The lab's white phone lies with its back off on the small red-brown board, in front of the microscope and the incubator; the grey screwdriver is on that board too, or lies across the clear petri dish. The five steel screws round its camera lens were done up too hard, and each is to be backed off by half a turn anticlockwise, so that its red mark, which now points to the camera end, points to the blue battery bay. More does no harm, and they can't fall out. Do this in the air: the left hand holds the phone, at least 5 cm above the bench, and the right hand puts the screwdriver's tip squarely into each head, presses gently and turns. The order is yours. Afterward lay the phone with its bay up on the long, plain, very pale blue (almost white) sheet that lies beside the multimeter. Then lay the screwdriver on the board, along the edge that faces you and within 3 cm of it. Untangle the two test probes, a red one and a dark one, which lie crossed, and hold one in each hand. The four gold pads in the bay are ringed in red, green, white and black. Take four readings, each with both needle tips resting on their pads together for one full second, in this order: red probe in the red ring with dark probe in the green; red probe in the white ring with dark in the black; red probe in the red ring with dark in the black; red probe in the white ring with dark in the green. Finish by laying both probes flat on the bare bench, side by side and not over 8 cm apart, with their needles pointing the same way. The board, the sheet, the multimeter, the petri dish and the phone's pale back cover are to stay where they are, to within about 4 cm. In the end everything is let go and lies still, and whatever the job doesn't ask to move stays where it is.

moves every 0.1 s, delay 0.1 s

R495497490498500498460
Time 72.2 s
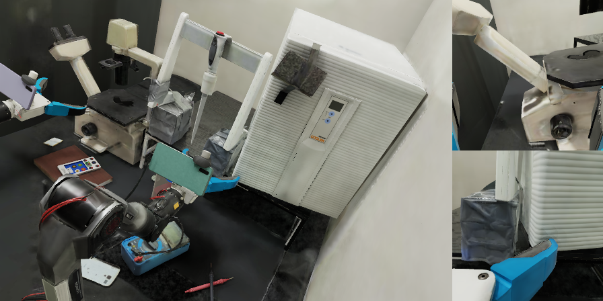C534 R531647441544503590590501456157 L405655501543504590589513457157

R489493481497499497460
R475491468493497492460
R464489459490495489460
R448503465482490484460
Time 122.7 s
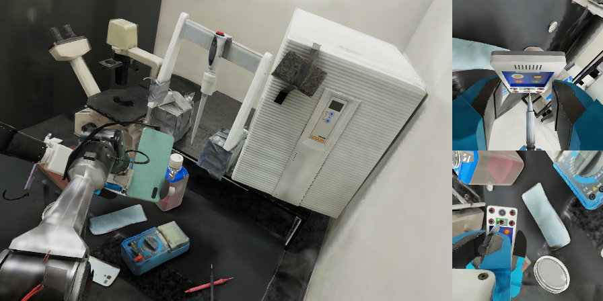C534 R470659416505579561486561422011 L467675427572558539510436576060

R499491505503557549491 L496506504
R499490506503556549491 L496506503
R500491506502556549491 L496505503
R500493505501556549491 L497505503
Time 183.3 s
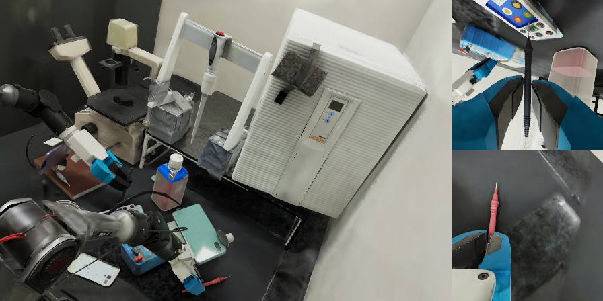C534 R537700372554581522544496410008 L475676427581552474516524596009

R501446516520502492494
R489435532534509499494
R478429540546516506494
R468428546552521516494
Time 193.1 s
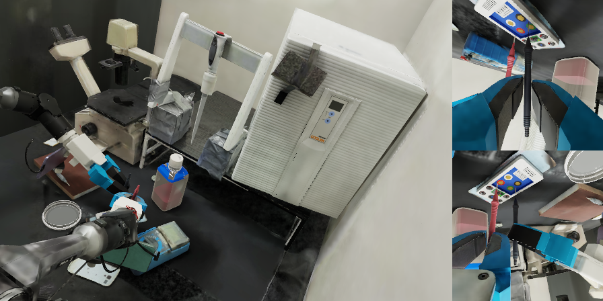C534 R479674415494562579402482507007 L473680424580554473515525596009

R491493497 L495485495501500496492
R495492500 L498485499501499496492
R499490503503501500494 L500485501500499497492
R500489504504501500494 L501485502500498497492
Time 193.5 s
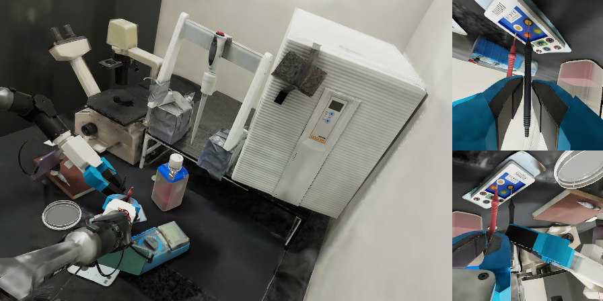C534 R475675413493562578402481506007 L471680421580554472517525595009

R501488505504501500494 L502485503500498497492
R500488505503501500494 L502485503501499497492
R500486506504500500494 L502485503501499497492
R500487505503501500494 L502486503501499497492
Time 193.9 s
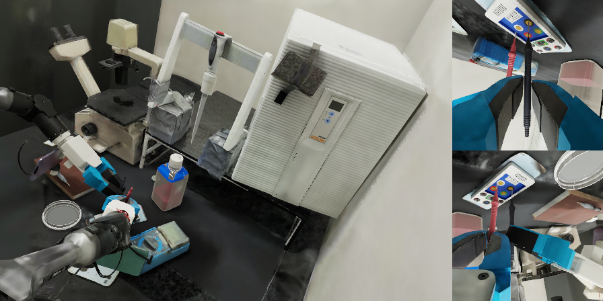C534 R475675413493562578402481506007 L471680421580554472517525595009

R500489505 L502488503500499497492
R501492504 L502491502
R502497502 L501495501
L500497500
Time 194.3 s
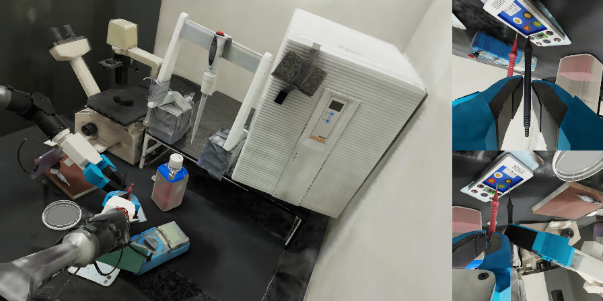C534 R475673414493560580402481507007 L472677422581552473516524596009

L500498499
hold
hold
R500502498 L499501497
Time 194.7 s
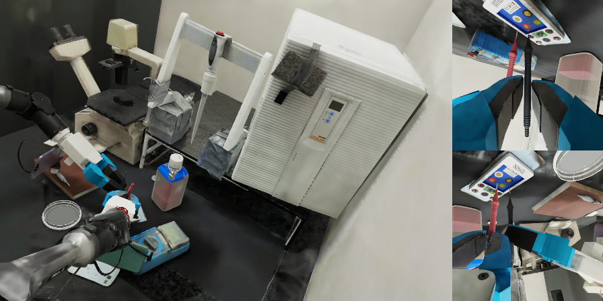C534 R475673414494560580402481506007 L472677422581552473516524596009

R499503496 L499502496
R498506496 L499506496
R498511496 L498510496
R498515496 L499513497
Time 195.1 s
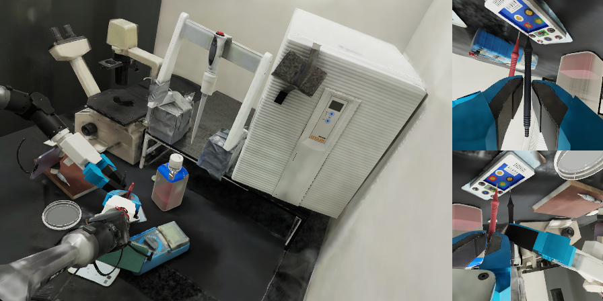C534 R476672414494559580402482506007 L471677422582551473516524596009

R497516497 L499514499
R497515496 L499513502
R497514495 L499513502
R497512495 L499512503
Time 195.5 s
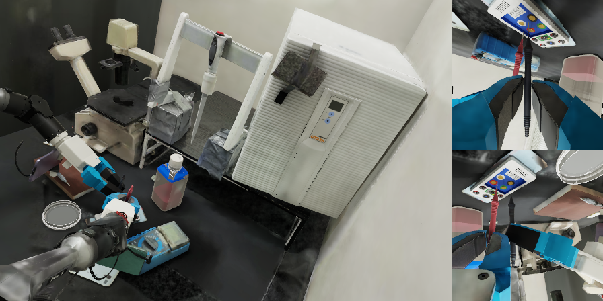C534 R476675414495558581402482506007 L471678420582551472518524596009

R497510496 L499511503
R497509497 L500510503
R497509497 L500510503
R497509497 L499510503
